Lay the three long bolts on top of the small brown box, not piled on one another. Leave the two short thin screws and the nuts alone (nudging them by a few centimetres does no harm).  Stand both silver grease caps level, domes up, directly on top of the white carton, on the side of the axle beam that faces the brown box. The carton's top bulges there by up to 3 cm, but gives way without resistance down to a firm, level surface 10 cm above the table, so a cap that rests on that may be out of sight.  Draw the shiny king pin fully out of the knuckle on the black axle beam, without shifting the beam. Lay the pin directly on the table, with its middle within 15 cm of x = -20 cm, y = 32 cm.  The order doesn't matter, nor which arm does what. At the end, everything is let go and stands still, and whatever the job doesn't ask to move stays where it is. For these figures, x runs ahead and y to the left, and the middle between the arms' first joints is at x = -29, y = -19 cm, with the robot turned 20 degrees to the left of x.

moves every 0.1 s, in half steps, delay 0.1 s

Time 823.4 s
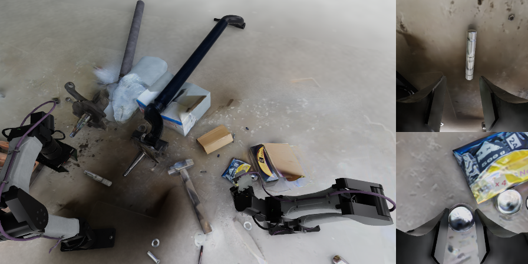C558 R534733321462557573588498548036 L368700336476597509539501592046

R484408518
R472376545505500507490
R452372591505498505490
R444386622506492501490
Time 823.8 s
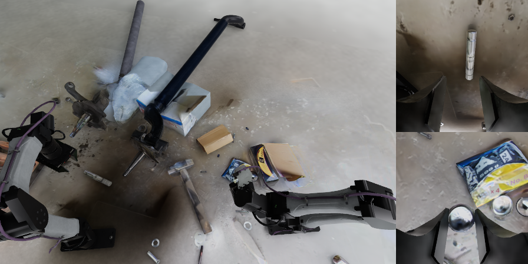C558 R532722324462557573589501546036 L368700336476597509539501592046

R432416639505484495490
R415426642506478499490
R397430646507474505490
R386418655512474514490
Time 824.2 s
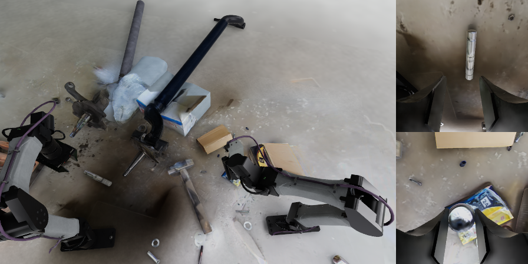C558 R527714345468562571590496544036 L368700336476597509539501592046

R383416661516474518490
R387420661518476518490
R391422662518478516490
R393422664518480514490
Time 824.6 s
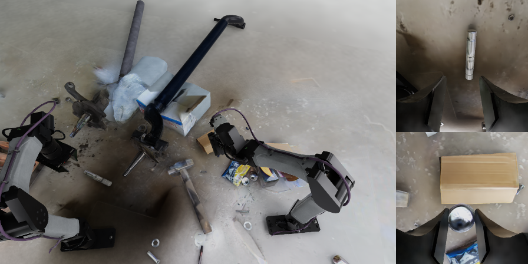C558 R513709369462562568587498550036 L368700336476597509539501592046

R399426665517480512490
R409436660513482508490
R418452651509484505490
R424464642506484503490
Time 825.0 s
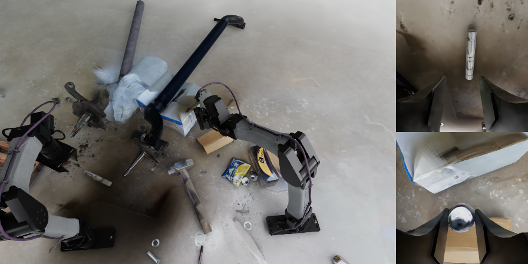C558 R497700397455556569584500555036 L368700336476597509539501592046

R432480622504486501490
R442490606504486499490
R460510576502488498490
R471522553501490496490
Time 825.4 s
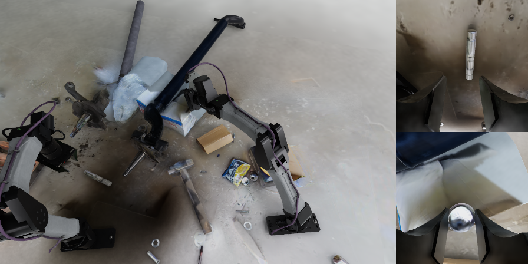C558 R486698418450553569581501558036 L368700336476597509539501592046

R487520527501492496490
R494504515502494498490
R499492508
R497480512508496503490
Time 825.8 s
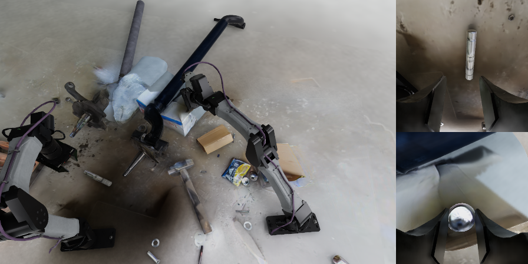C558 R484704421451557565580501560036 L368700336476597509539501592046

R494476515509496505490
R496476516509496505490
R496476516509498505490
R494478513507498505490
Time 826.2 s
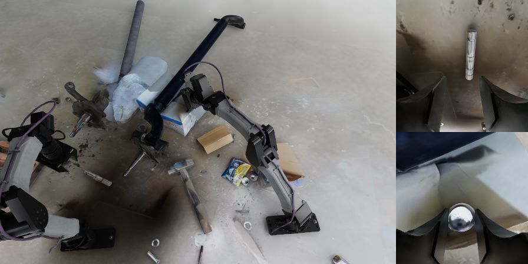C558 R484703421450557565579500561036 L368700336476597509539501592046

R493482511507500505490
R493488507506500503490
R496502503
R496504503
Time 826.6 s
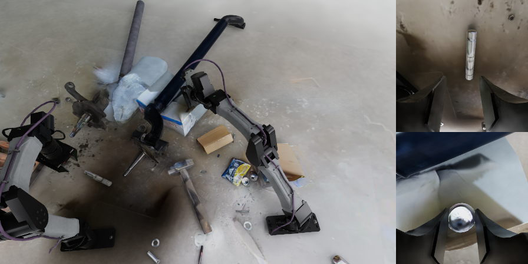C558 R484700422449555566579500561036 L368700336476597509539501592046

R498504502
R498504502
hold
hold
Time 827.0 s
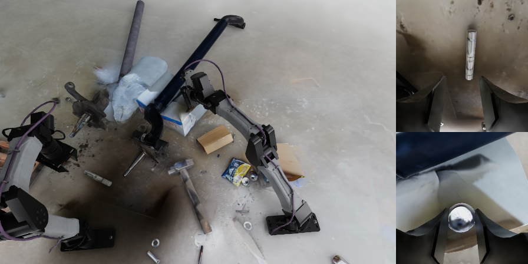C558 R483701423449554567579500561036 L368700336476597509539501592046

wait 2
R498516502
R495530505
R495542509
R495554507
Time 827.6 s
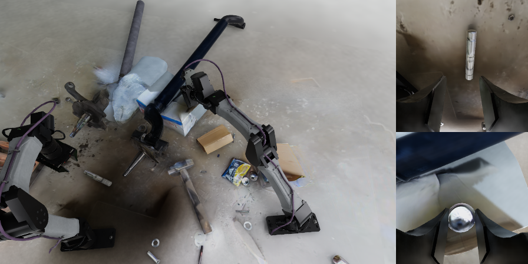C558 R483700424448552567579500561036 L368700336476597509539501592046

R497556506
R498548504
R500530502
R502520502
